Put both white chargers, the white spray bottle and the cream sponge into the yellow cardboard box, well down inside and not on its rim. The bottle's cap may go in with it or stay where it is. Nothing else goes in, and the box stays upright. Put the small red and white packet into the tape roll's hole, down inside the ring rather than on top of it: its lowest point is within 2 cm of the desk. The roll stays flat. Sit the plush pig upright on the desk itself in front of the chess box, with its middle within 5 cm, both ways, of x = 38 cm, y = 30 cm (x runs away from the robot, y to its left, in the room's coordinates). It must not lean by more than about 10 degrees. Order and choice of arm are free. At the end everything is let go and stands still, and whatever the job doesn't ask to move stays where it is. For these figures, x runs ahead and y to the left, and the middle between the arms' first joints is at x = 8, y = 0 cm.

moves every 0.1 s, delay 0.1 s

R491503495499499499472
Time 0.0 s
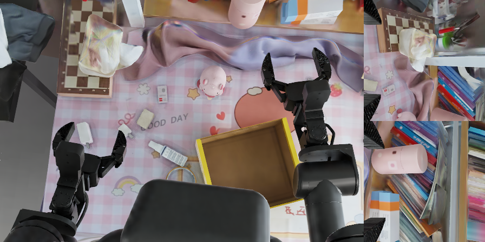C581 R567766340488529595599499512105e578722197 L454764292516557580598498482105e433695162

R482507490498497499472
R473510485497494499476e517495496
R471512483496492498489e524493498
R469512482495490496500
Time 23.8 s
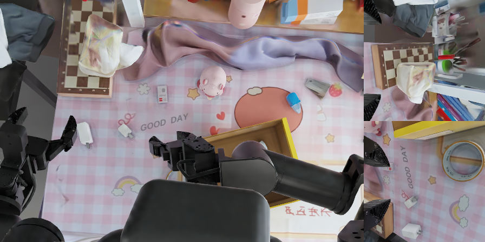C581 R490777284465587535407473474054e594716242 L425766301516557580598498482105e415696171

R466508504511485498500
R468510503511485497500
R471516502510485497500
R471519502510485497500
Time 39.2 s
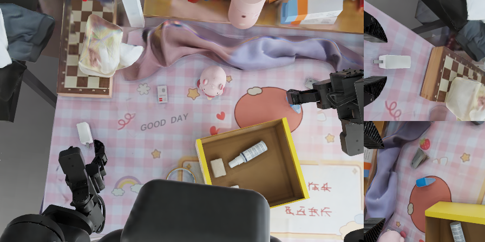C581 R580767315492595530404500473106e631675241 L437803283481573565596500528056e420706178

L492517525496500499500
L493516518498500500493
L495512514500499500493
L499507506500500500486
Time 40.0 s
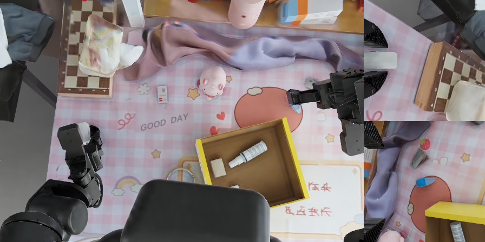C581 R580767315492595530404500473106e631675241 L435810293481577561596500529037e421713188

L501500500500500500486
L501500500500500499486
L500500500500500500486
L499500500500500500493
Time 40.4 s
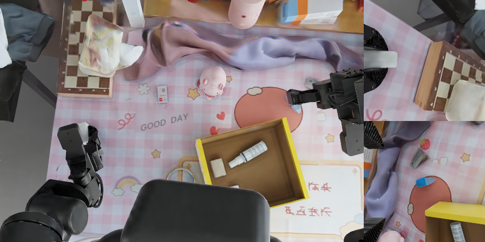C581 R580767315492595530404500473106e631675241 L435810293482577561596500529026e421713187

L500500500500500500493
L500492500500500500493
L500484500
L499475501
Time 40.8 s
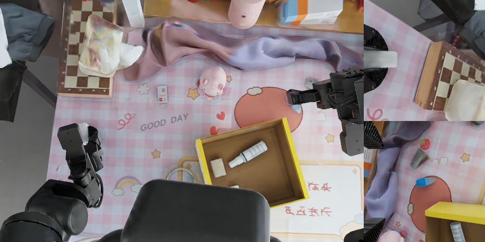C581 R580767315492595530404500473106e631675241 L435809293482577561596500529026e421713187

L499471501
L499482501
L499494501
hold
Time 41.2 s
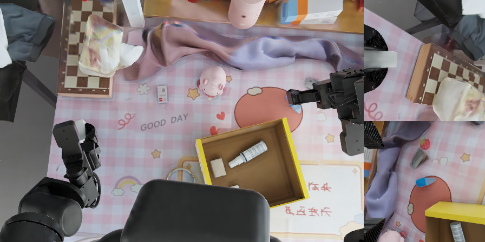C581 R580767315492595530404500473106e631675241 L435800293482577562596500529026e418710185

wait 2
L502481500499505500490
L505463499499511500490
L514459500500513501490
L526466495499513501490
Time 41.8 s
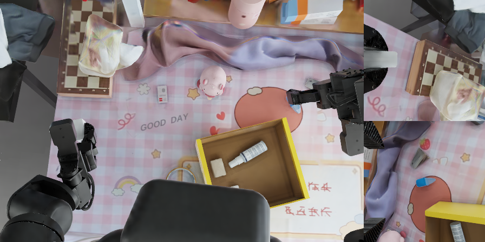C581 R580767315492595530404500473106e631675241 L437792292487578562598501519026e412706184

L533476493499512501490
L533483493499511501490
L535489492499511500490
L535490495499511500490
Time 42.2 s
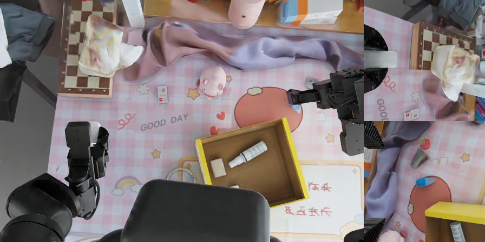C581 R580767315492595530404500473106e631675241 L449783289496579562600503502026e407703185

L536493494499511500490
L536493495499511500490
L536494493499512501490
L536494495500512501490e506510509
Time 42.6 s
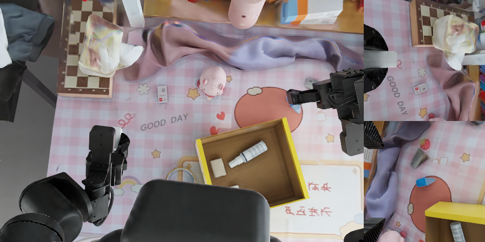C581 R580767315492595530404500473106e631675241 L463780285505580559599503486026e407705189

L537495494499512500490e508511509
L538495494499511499490
L537494495500512500490
L537494494499512500490
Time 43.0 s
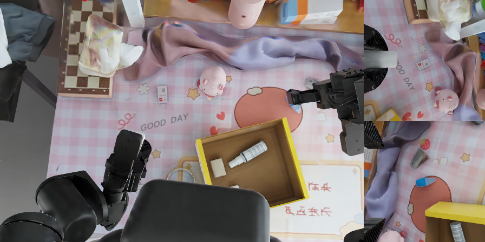C581 R580767315492595530404500473106e631675241 L477779281514581556595504470026e409709193

L536494495499512500490
L537494495499512500490
L537494494499512500490
L538494495499511500490
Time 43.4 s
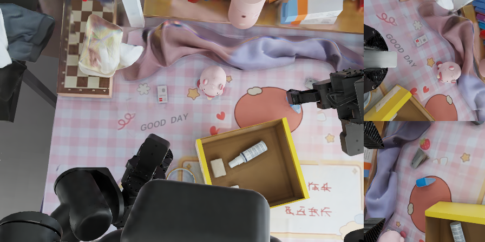C581 R580767315492595530404500473106e631675241 L491777278523583551588504453026e413715199

L537494495500511500490
L538495494499512500490
L536495494499512500490
L537494495499512500490
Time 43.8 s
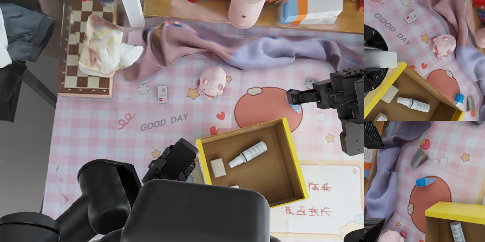C581 R580767315492595530404500473106e631675241 L505776274530584545579504439026e421721206

L537495493499512500490
L537495494499512500490
L536496493499512500490
L537496494499511500490e521507530
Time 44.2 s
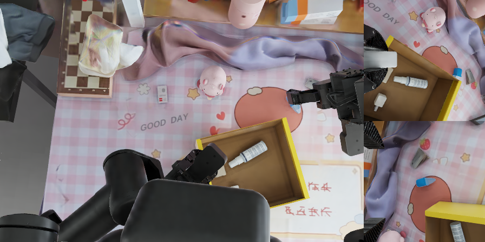C581 R580767315492595530404500473106e631675241 L519774270537585538568503427026e431725215

L537499493499511500490e519505533
L535502496500512501490
L534507494499512501490
L535509493499511501490
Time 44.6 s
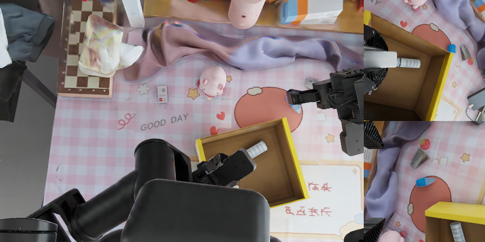C581 R580767315492595530404500473106e631675241 L534774266542586529555502417026e439727226

L529517495500511501490
L527522495499511500490e502493544
L517529498500511502490e497490546
L510533501501510502490
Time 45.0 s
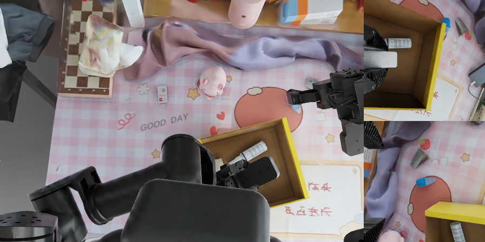C581 R580767315492595530404500473106e631675241 L546781263546587520542499409026e444726238

L505533501500509502490
L501529501500507502490
L500522503500505501490
L499513501500503501490
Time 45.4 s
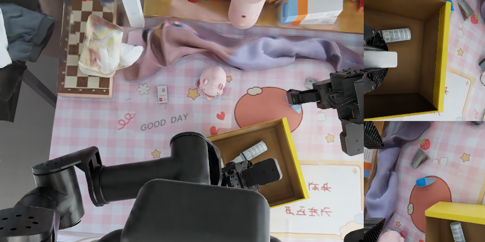C581 R580767315492595530404500473106e631675241 L549793262547587515531499405026e444723248

L498511502
L500511501
L500511500
L500509501
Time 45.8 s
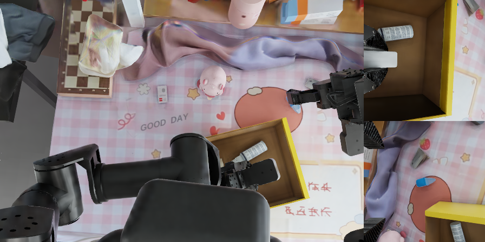C581 R580767315492595530404500473106e631675241 L548798262546588514530500404026e444722250

L500508501
L501507501
L501507500
L501507501500501500490e500498505
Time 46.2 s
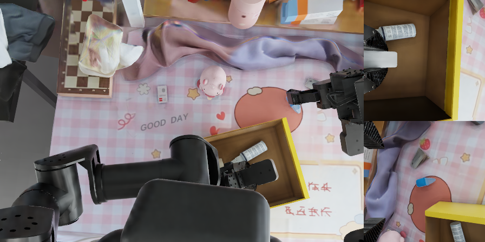C581 R580767315492595530404500473106e631675241 L548801262546588514530500404026e444722250

L501504501e500498505
hold
hold
hold
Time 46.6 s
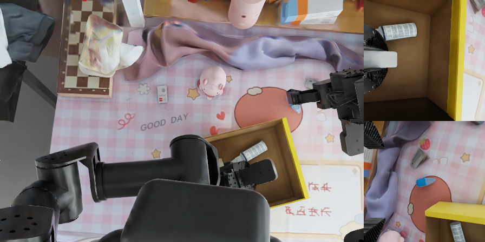C581 R580767315492595530404500473106e631675241 L548803263546588514529500404026e444722251

L501499500500500500514
L501499500500500500513
L500489500501500500511
L500480500
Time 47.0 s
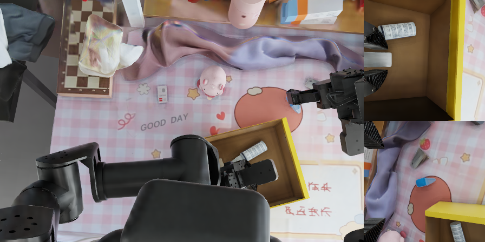C581 R580767315492595530404500473106e631675241 L548802263546588514529500404035e444722250

L500463501499494499500
L499450503497487499500
L497449511496483498540
L494455518496481498540
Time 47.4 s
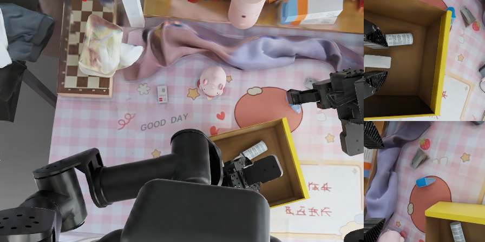C581 R580767315492595530404500473106e631675241 L547786264544588518540499408042e445724246

L488472526496482499540e507504487
L488482527496484498537e499500500
L481494534498484500526
L482498533497485500516
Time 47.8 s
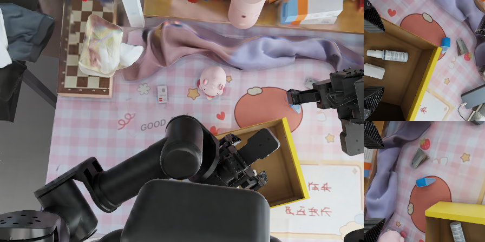C581 R580767315492595530404500473106e631675241 L544775274540588524561494421092e448726240

L482503531496485500506
L483504533497484499500e490497511
L483507531497484500500e486496514
L480509533498485501500
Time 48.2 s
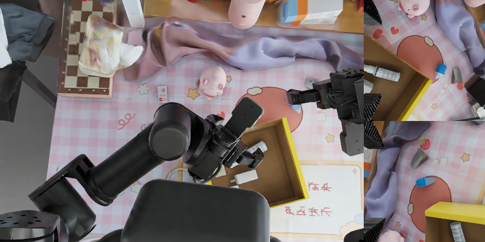C581 R580767315492595530404500473106e631675241 L538776288535589528577489437104e447725241

L483508532497485500500
L481508533497485500500
L483507532497485500500e495496512
L483507532497485500500e494495515
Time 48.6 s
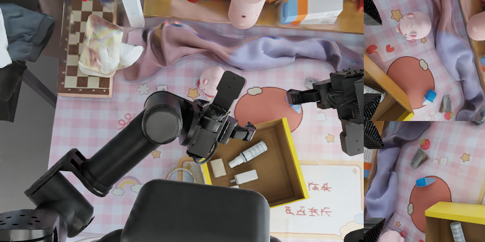C581 R580767315492595530404500473106e631675241 L531779301529590531588487455104e446724245

L481508533498486501500
L482509531498486501500
L489505519499491500500
L491506516499493500500e494495512
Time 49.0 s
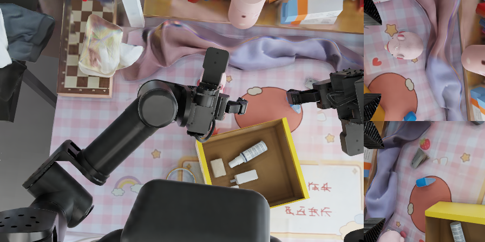C581 R580767315492595530404500473106e631675241 L526781313523592533595486473104e445723249

L490509517498492500500e493494514
L487510518499492501500
L494506510499495500500
L497508506499496500500
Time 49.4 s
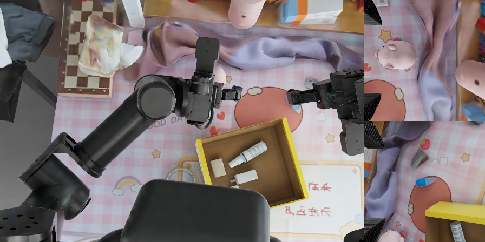C581 R580767315492595530404500473106e631675241 L522784319519592534598485484104e444721253

L498509505499496500500e496496508
L497510503499496501500e493495509
L496509503
L497508502499498500500
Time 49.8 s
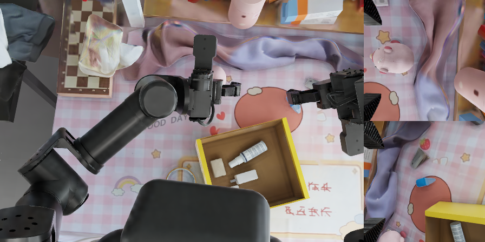C581 R580767315492595530404500473106e631675241 L522788321518593534598485489104e443720255

L496508502499497500500
L497507503500497500500
L499507501500498500500e497497505
L499505500e496497506
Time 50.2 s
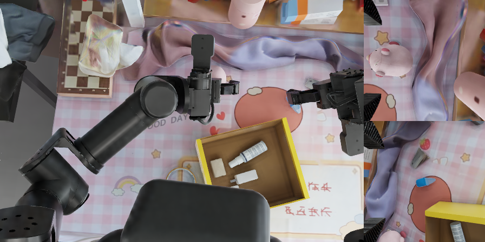C581 R580767315492595530404500473106e631675241 L522790322517593534599484494104e443720255

L497502500
hold
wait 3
L502510504
L504520508500502500500
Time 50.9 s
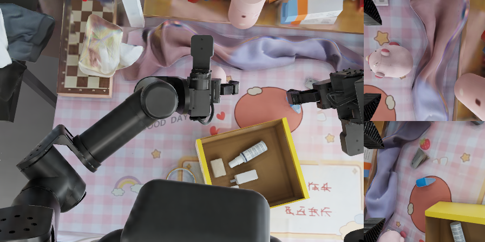C581 R580767315492595530404500473106e631675241 L521792323517593534599485493104e444719257

L505525510500503501500
L504526511500504501500
L505525510e512491516
L502525510e512491515
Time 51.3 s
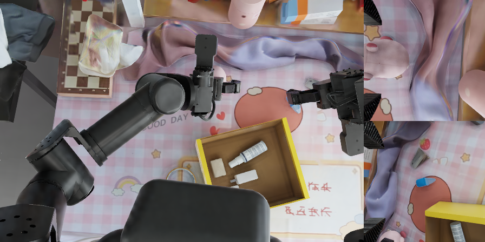C581 R580767315492595530404500473106e631675241 L524801326519593533598484489104e447718260

L502520508500501501493
L501515506500501501493
L500507504500500501486
L500502502500500501486
